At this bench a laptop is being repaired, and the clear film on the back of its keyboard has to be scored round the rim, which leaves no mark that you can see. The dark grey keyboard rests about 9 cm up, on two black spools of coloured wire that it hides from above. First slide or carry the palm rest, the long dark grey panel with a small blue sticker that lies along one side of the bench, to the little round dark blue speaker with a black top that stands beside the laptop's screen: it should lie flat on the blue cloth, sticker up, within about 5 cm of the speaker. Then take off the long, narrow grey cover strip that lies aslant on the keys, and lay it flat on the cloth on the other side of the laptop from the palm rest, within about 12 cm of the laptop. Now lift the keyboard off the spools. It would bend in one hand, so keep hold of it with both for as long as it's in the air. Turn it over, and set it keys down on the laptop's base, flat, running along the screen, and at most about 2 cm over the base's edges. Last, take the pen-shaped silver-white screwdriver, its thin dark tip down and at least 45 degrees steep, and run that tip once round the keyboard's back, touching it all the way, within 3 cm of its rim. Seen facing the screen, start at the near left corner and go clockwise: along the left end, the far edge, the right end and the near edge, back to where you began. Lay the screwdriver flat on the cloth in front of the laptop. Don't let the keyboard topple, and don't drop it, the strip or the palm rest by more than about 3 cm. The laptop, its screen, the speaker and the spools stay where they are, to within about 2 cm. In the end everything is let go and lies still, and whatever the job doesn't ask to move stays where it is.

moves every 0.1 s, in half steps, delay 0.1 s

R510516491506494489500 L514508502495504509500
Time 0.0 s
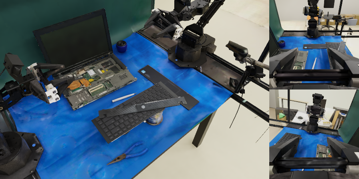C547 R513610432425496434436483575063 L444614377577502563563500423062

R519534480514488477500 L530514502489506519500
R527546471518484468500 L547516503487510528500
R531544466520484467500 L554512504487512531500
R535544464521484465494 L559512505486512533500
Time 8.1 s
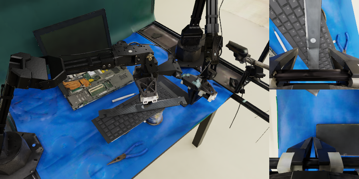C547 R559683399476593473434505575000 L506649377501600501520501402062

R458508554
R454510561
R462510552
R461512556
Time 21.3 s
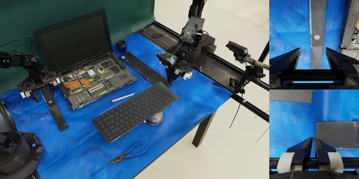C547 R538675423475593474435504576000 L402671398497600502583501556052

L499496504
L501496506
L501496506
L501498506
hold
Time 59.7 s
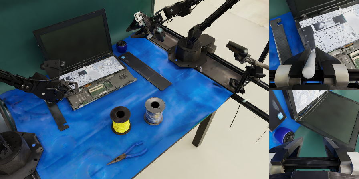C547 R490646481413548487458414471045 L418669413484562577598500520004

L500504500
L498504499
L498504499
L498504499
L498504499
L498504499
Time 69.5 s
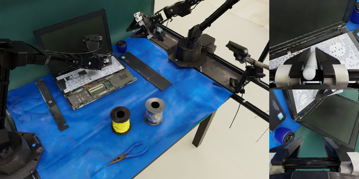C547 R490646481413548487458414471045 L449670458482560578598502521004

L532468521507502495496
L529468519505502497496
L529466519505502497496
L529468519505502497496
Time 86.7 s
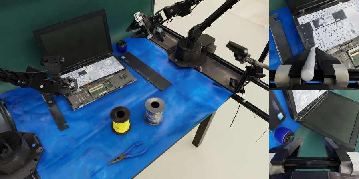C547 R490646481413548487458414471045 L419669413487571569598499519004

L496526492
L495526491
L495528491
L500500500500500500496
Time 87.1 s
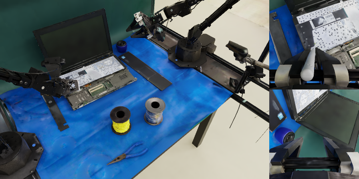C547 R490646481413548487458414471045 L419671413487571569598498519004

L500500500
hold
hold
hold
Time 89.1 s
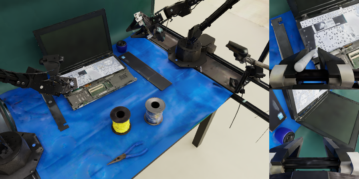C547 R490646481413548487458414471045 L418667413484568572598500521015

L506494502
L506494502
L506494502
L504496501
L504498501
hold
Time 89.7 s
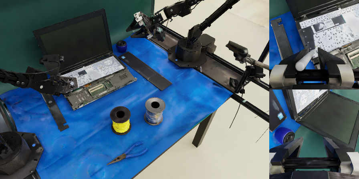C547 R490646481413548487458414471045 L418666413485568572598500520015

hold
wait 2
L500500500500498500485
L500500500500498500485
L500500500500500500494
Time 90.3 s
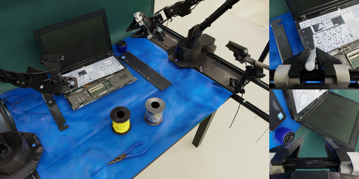C547 R490646481413548487458414471045 L419666413485567572598500521006

L500502500500500500494
L500502500500500500494
L500504500
L500508500
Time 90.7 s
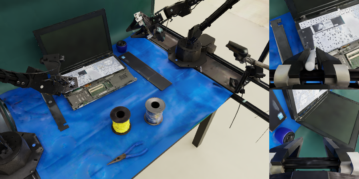C547 R490646481413548487458414471045 L419666414485567572598499521006

L498508499
L498508499
L498506499
L497506497
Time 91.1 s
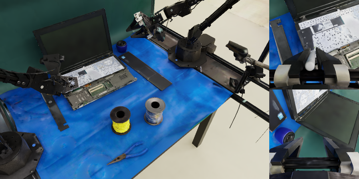C547 R490646481413548487458414471045 L419666414485567573598499521006

L497506497
L497506497
L497506497
L498506496
L498506496
L497506497
L497506497
L497506497
L498504496
L498504496
L497506497
L497504497
L493506489504500501494
L491508482510500503494
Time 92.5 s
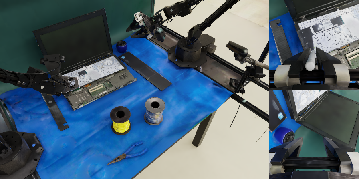C547 R490646481413548487458414471045 L419666414485566573598499521006

L487508479513500506494
L485508477513500506494
L485508477513500506494
L487510479509502505494
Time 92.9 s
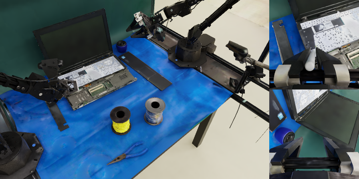C547 R490646481413548487458414471045 L418666412484559579598498521006

L487506494503502505494
L488506505
L484506513
L482502519
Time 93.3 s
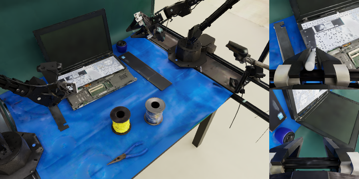C547 R490646481413548487458414471045 L418666411485556581598499519006

L481502520
L482500522
L486500517
L486502517
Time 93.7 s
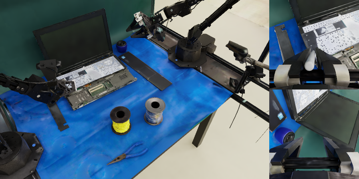C547 R490646481413548487458414471045 L416666414485556581598500519006

L483502520
L482500522
L481500523
L482500524
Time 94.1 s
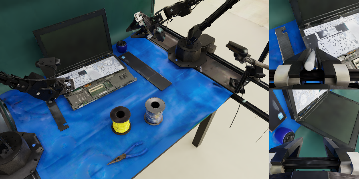C547 R490646481413548487458414471045 L414666417484557581598500519006

L482500524
L482500524
L486500517
L486498517
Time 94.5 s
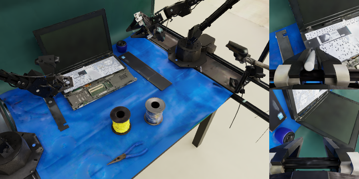C547 R490646481413548487458414471045 L412666420484557581598500519006

L486498520
L481498523
L481498523
L481498523
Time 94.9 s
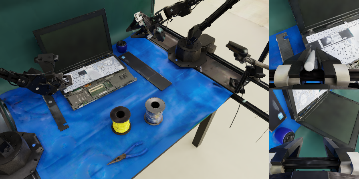C547 R490646481413548487458414471045 L410666423484557580598500519006

L482496524
L482496524
L485496524
L482496524
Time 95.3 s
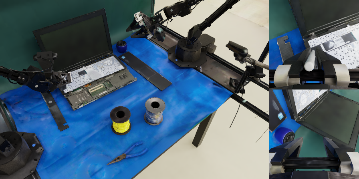C547 R490646481413548487458414471045 L408666426484558580598501519006

L484494526
L484494526
L485494524
L496492520
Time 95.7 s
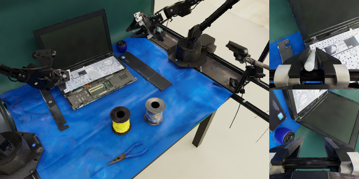C547 R490646481413548487458414471045 L407666429484558580598500519006

L507494516
L517492517
L523490516
L525490513
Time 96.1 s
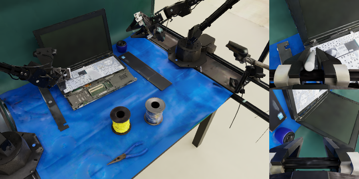C547 R490646481413548487458414471045 L407666431483558580598500521006

L525490513
L527490515
L527490515
L528490516
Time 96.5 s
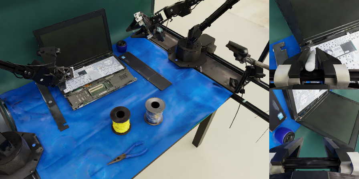C547 R490646481413548487458414471045 L410666433482558579598500521006

L530488517
L527490517
L527488517
L527490517
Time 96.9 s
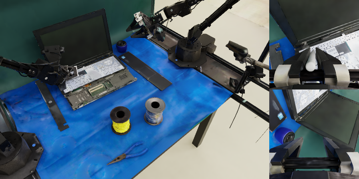C547 R490646481413548487458414471045 L413666435482558579598500521006

L527488517
L523488514
L523488514
L524488515
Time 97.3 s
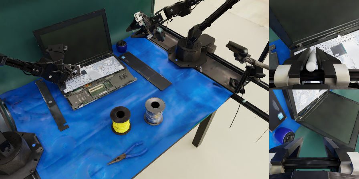C547 R490646481413548487458414471045 L416666437482558579598501521006

L527486517
L527486517
L530486517
L527488517
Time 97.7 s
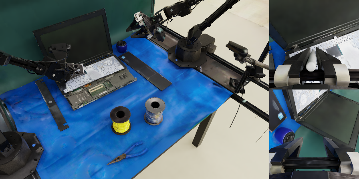C547 R490646481413548487458414471045 L420666439482558579598501521006

L529486519
L529486519
L529484519
L527484517
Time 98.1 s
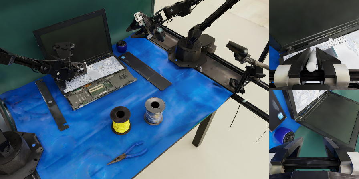C547 R490646481413548487458414471045 L423667441482558579598501521006

L524486515
L526484516
L527484517
L529484519
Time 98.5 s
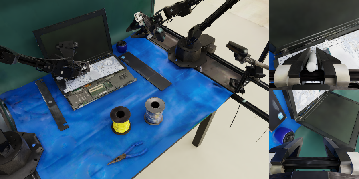C547 R490646481413548487458414471045 L426667443482558579598501521006

L530482517
L530482517
L527482517
L529482519
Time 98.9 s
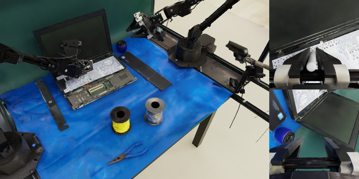C547 R490646481413548487458414471045 L430666445482559579598501521006

L529480519
L527482517
L529480519
L526480516
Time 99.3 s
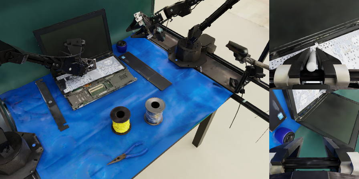C547 R490646481413548487458414471045 L433666447482559579598501521006

L526480516
L527480517
L527478517
L529478519505500497494
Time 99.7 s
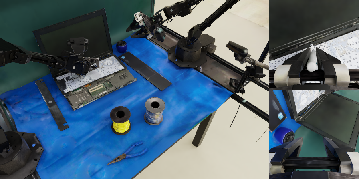C547 R490646481413548487458414471045 L436666449482559579598501521006

L529478519
L527478517
L529476519
L529478519
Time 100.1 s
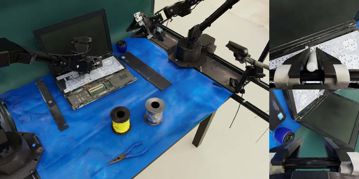C547 R490646481413548487458414471045 L439666451482559579598501522006

L529476519
L529476519
L526474516
L526474516
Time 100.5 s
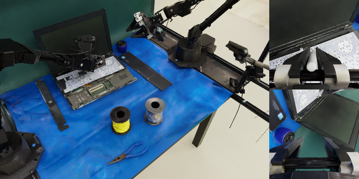C547 R490646481413548487458414471045 L443666453482559579598501522006

L527474517505502497494
L529474519
L529474519
L529474519
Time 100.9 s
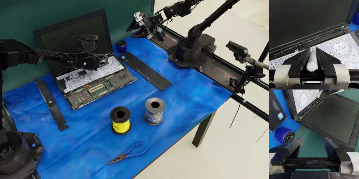C547 R490646481413548487458414471045 L445666455482559579598501521006

L532472518
L532472518
L530472517
L530472517
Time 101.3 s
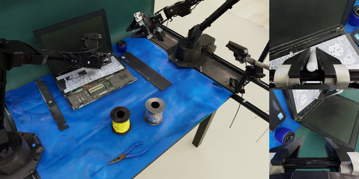C547 R490646481413548487458414471045 L449666457482559579598501521006

L529470519505502497494
L526472516
L526470516505500497494
L527470517
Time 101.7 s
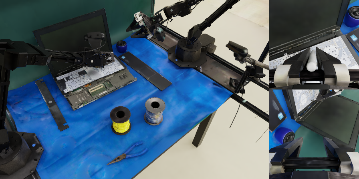C547 R490646481413548487458414471045 L452666459482559579598501521006

L530470517505502497494
L530470517505502497494
L529468519505502497494
L532468518505502497494
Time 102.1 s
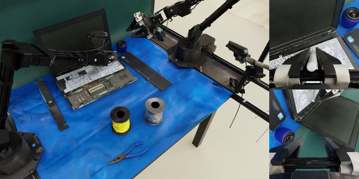C547 R490646481413548487458414471045 L455666461482559579598501521006

L529468519505502497494
L530466517505502497494
L530466517505502497494
L532468518505502497494
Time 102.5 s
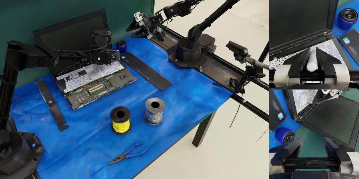C547 R490646481413548487458414471045 L458666463482559579598502521006

L526466516507500495494
L527466515507502495494
L527466517505502497494
L529464519505502497494
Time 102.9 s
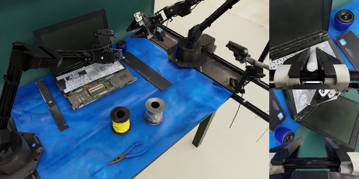C547 R490646481413548487458414471045 L461666465482559579598502521006

L530464517507502495494
L530464517507502495494
L532462518507502495494
L532464518505500497494
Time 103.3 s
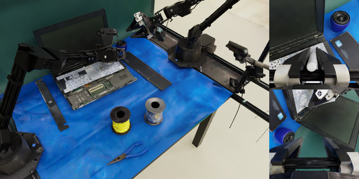C547 R490646481413548487458414471045 L464666467482559579598502521006

L532462518505502497494
L527462515507502495494
L527460515507502495494
L528460516507502495494
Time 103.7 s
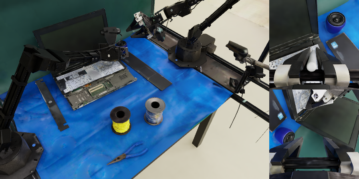C547 R490646481413548487458414471045 L468666470481559579598502521006

L530460517507502495494
L531460516507502495494
L533460517507502495494
L525460513507502495494
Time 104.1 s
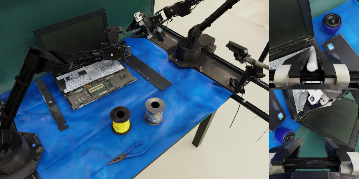C547 R490646481413548487458414471045 L470666471481559579598502521006

L520460501505502494494
L520456491507502495494
L523456485507502495494
L525454479507502495494
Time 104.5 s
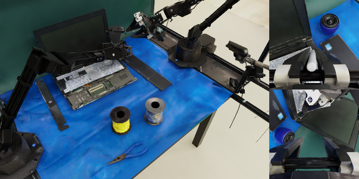C547 R490646481413548487458414471045 L472666471481558579598502522006

L524456478504502495494
L526454475505502494494
L529454475505504494494
L529454475505504494494
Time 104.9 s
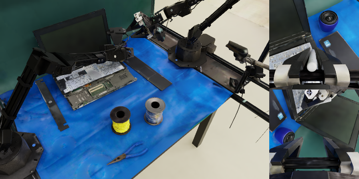C547 R490646481413548487458414471045 L473667469480559579597503522006

L529454475505502494494
L525452479506502492494
L525452479506504492494
L525452479506504492494
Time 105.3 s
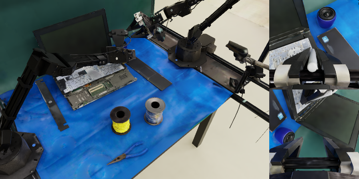C547 R490646481413548487458414471045 L475667465480559579598503522006

L526452478505502494494
L529452477505502494494
L530452476506502492494
L528452479506504492494
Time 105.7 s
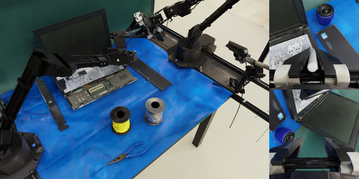C547 R490646481413548487458414471045 L477667462480559578597504522006

L528452476506504492494
L528452476506502492494
L529454475505502494494
L529452475505504494494
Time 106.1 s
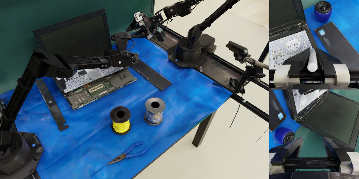C547 R490646481413548487458414471045 L480667459480559579598503522006

L526452478506502492494
L526452478506502492494
L526452475506502492494
L526452475506504492494
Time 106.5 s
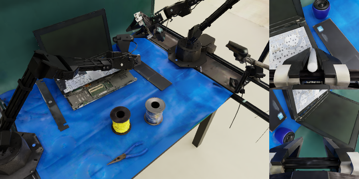C547 R490646481413548487458414471045 L482667456480558579598504522006

L524454481506502492494
L512454486505502494494
L499454492504502493494
L491456492504502493494
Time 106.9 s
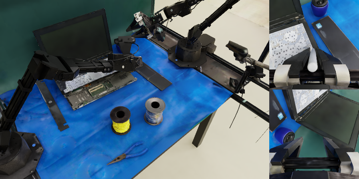C547 R490646481413548487458414471045 L483667453481558579598504521006

L485456496505502491494
L483458496506500492494
L486456501505500494494
L485458503505500494494
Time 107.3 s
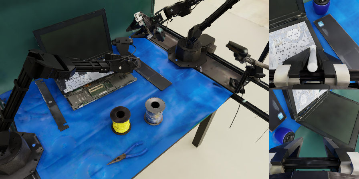C547 R490646481413548487458414471045 L481667451482559579598503520006

L482460500505500494494
L477458499505498494494
L474458500505498494494
L474460500505498494494
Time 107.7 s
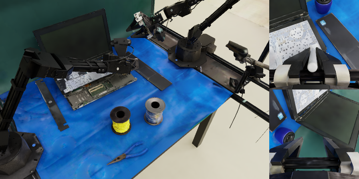C547 R490646481413548487458414471045 L478667449483559579598503519006

L472460500505498494494
L472462500505498494494
L476460504505498494494
L477464502505498494494
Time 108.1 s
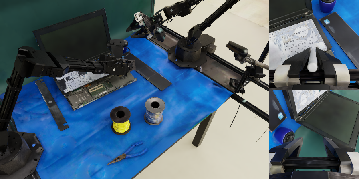C547 R490646481413548487458414471045 L475667447483559579598503519006

L476464501505498494494
L476464498507498495494
L473464498504498495494
L473464498504498495494
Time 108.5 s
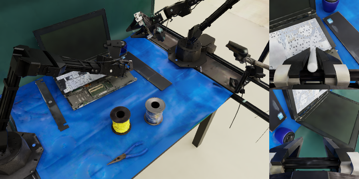C547 R490646481413548487458414471045 L472667445483558579598503519006

L474466497505498494494
L474466497505498494494
L474466497505498494494
L474466497504498495494
